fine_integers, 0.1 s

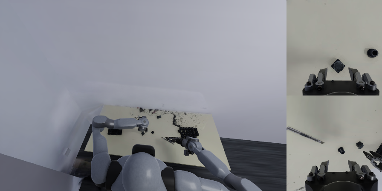R 381 -236 151, 44 56 -70, -33 83 45, 49. L 450 17 74, 17 -1 -98, -7 -100 0, 52. Camera -71 4 1266, 65 4 -76, 9 -99 3
38128,-23575,15054,-2667,24771,7446,4913,44979,1713,7373,31218,-1134,2752,5230

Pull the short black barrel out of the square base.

38128,-23575,15054,-2675,24773,7453,4970,45045,1612,5977,31231,-1016,2750,4078
